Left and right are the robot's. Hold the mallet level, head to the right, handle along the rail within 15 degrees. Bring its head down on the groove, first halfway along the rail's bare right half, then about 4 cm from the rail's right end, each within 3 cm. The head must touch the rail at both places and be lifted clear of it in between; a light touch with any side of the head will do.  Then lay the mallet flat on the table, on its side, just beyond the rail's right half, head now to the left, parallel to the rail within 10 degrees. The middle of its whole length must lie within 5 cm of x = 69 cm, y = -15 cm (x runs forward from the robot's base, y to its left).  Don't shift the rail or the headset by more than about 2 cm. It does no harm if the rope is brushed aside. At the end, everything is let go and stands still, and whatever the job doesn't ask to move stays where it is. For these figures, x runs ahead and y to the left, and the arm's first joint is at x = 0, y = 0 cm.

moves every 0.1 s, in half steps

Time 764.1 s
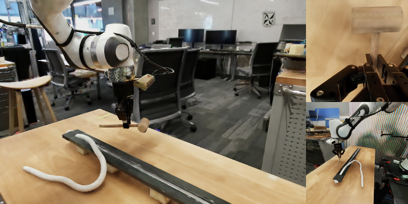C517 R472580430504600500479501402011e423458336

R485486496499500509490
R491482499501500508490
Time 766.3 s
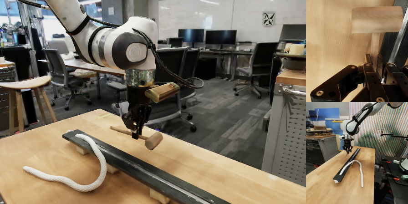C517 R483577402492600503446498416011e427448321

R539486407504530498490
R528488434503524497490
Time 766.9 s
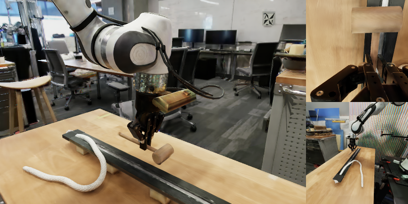C517 R491577385491599505436498423011e428444313

R532508443502504495490
R526518450
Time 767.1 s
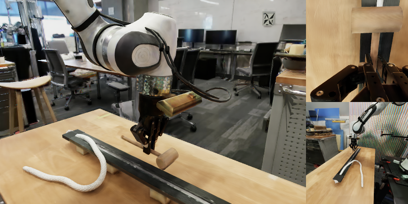C517 R493577380491599505435498424011e428443311

R524526455
R523526462
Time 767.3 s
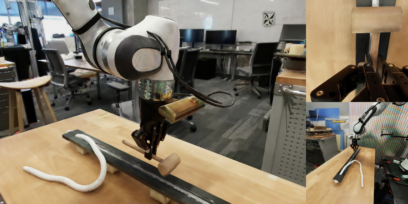C517 R494579376491600504435498424011e429443310

R522524471
R520526485
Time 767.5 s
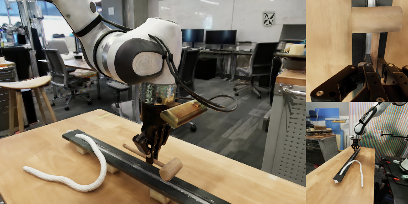C517 R495581373491600504435498424011e429443310

R516528496
R514530503
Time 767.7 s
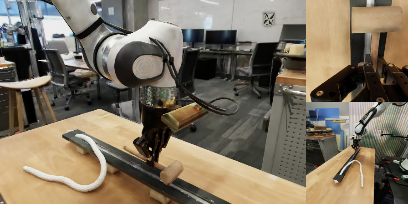C517 R495582373491600504435498424011e430444309

R513530505
R514530507
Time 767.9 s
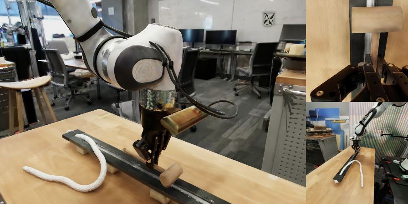C517 R495584373491599505435498424011e431444310

R516528506
R516526506
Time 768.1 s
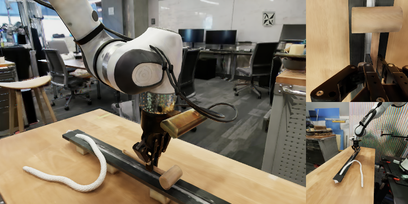C517 R494585373491599505435498424011e431445310

R518518506
R518514506
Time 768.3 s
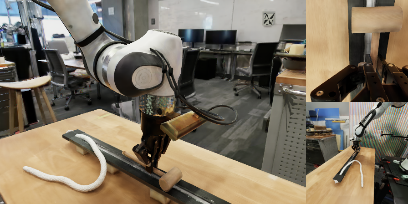C517 R494586372491599505435498424011e432446310

R518510507
R518508507
R518508507
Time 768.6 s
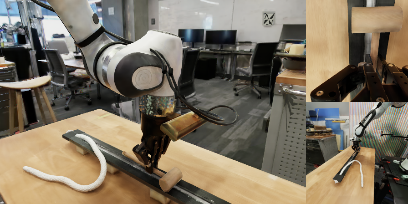C517 R494586372491599505435498424011e432446310

R518508507
R516508506
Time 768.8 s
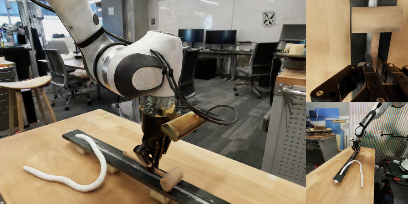C517 R495587373492599506435499424011e432446310

R513506505
R510504504
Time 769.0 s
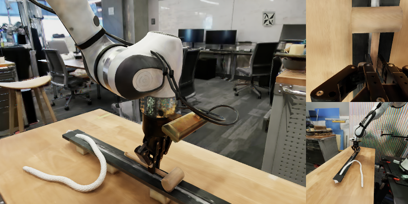C517 R496587373493600506435500424011e432446310

R506502504
hold
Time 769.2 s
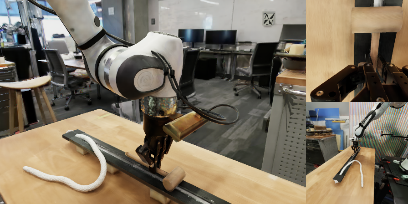C517 R497587374493600506435500424011e432447311

hold
hold
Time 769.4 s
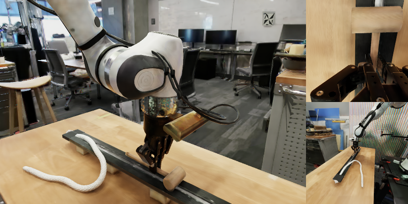C517 R497587374493600506436500423011e432447311

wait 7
R499504498
R499508498
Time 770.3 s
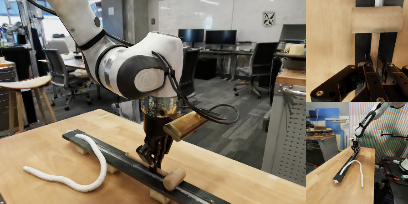C517 R497587374493600506435500424011e433447311

R499508498
R499508498
R499506498
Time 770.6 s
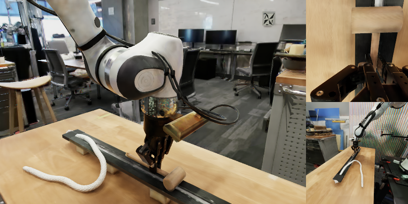C517 R497587374493600506435500424011e433447311

R499506498
R499506498
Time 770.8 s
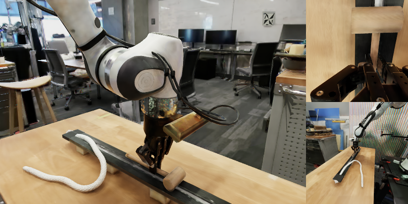C517 R497588374493600506435500424011e433447311

R499504498
hold
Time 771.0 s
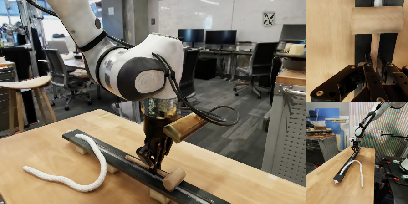C517 R497588373493600506435500424011e433447311

hold
hold
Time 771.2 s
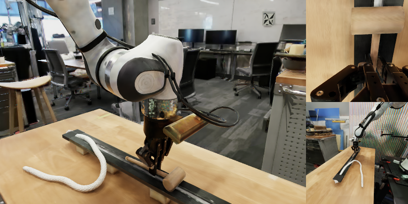C517 R497588373493600505435499424011e433448311

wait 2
R504470498503498503490
R507442495507498506490
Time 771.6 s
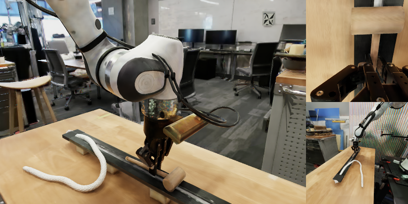C517 R497588373493600506435499424011e433448311

R527434477508498508490
R544428460508498509490
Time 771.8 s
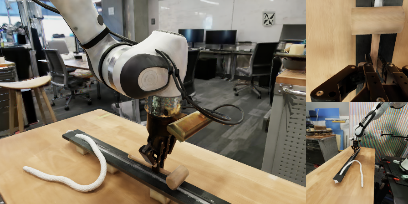C517 R500585372492599507434500425011e433447309

R553432447508498509490
R558448443508496509490
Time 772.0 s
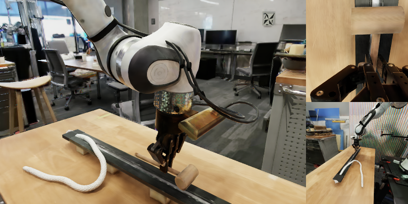C517 R505582367492599507434500425011e434446306

R559462444508496509490
R559472449508494509490
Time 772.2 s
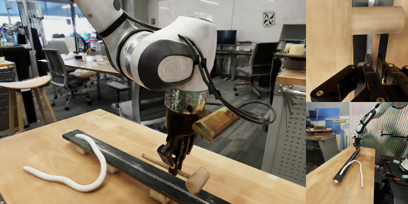C517 R509580362491599508434500425011e435446304

R554492459508494509490
R548506469508494509490
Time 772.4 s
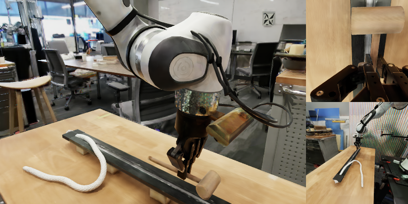C517 R514579357490599508434500425011e436447301

R539516479508496509490
R533518486508496508490
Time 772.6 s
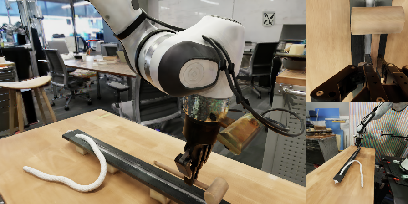C517 R518582353489599508434499425011e439450300

R527512491508496508490
R517510499507494506490
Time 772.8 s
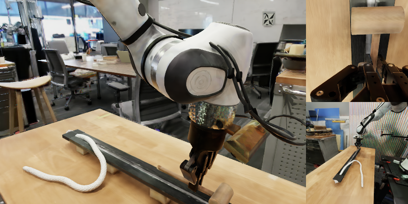C517 R520584352489599509434499425011e440452300

R509506505507494506490
R502506510507494506490
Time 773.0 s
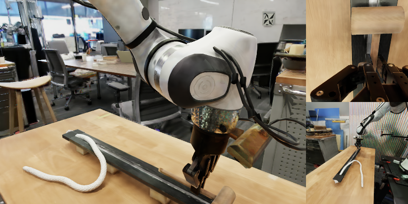C517 R521585351489599509434499425011e441454299

R499504509507496506490
R499504509506496504490
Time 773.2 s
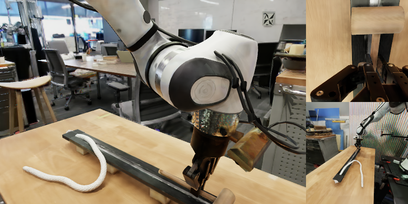C517 R521587352488599509434499425011e442455300

R499504509506496504490
R499502509506496504490
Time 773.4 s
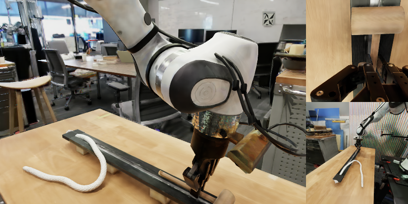C517 R521588352488599509434499425011e442455300

R499500509506496504490
R499500509506494504490
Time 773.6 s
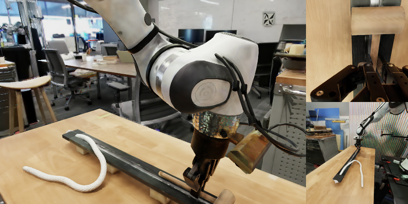C517 R521588352488599509434499425011e442455300

R499498509506494504490
R499498509506494504490
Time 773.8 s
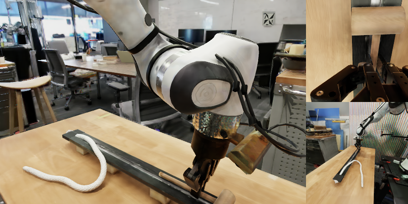C517 R521588352488599509434499425011e443456300

R497496508506496504490
R497496508506496504490
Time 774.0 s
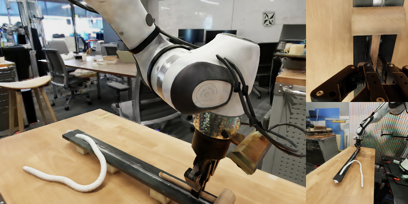C517 R521588352487599510435499424011e443456300

R496496506
R495496504
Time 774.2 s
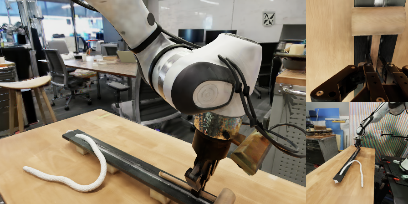C517 R521588352487598511436500424011e443456300

R495498504
R495498504
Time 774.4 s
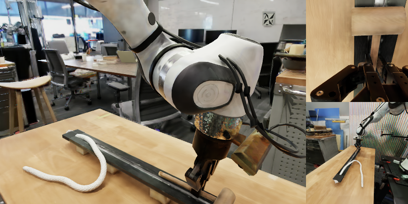C517 R521588352486598511436500423011e443456299

R496498502
hold
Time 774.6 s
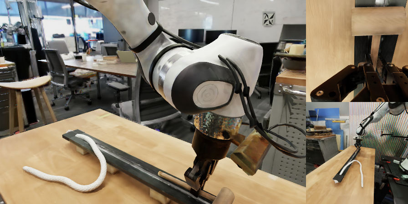C517 R521588353486598512436500423011e443456299

hold
hold
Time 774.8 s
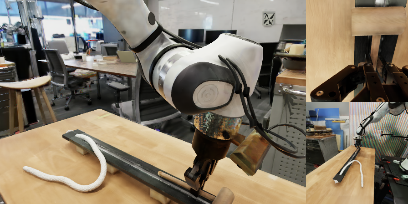C517 R521588353486598512436500423011e443456299

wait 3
R500480500
R500462500
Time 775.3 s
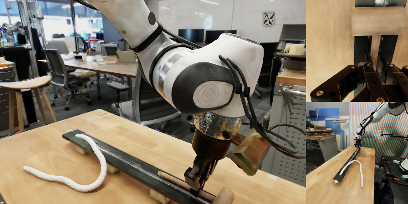C517 R521588353485598512436500423011e443456299

R496444521496512495490
R493430540492522492490
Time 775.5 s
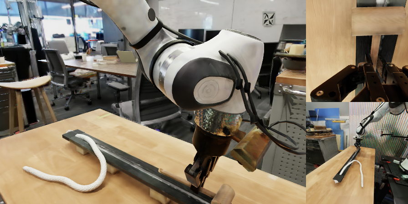C517 R521585354486598512434500425011e442455299

R485440563489534489490
R476456576484540487490
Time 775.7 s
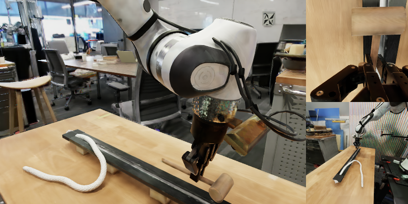C517 R521581360489599512429500430011e440453302

R472474577481544486490
R477484573478546485490
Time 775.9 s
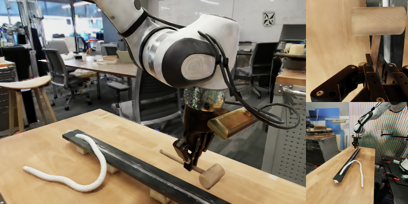C517 R518579367491599509422499437011e438452307

R485488567478546483490
R493488564478546483490
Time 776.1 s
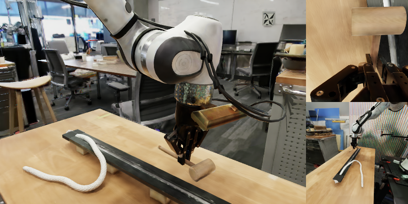C517 R515580373493600506416497446011e436452312

R506486541483580486490
R515486520486612488490
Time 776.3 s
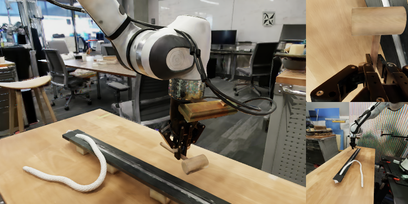C517 R514579377496600502407497463011e434452316

R520488500490638491490
R519490494493652494490
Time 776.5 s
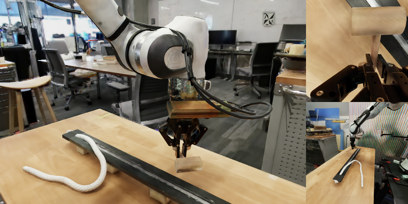C517 R515579377497600501401497487011e433452318

R516488496495658493490
R513488499495660493490
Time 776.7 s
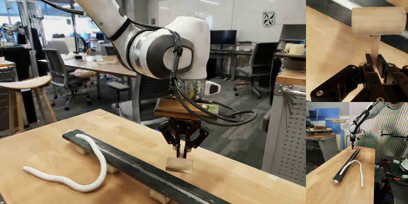C517 R515579376497600501404497526011e432453320

R512486502495660493490
R510486504497660493490
